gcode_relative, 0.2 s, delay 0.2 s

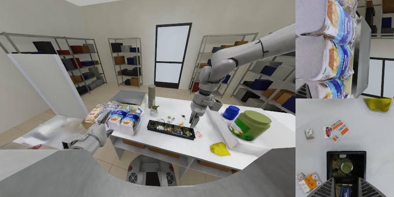R 149 -269 118, 0 1 -100, -96 26 0, 31. L 121 251 187, 93 -1 -36, 36 1 93, 119. Base. Camera -227 25 568, 84 0 -54, 0 -100 -1

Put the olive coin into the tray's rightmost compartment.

M2
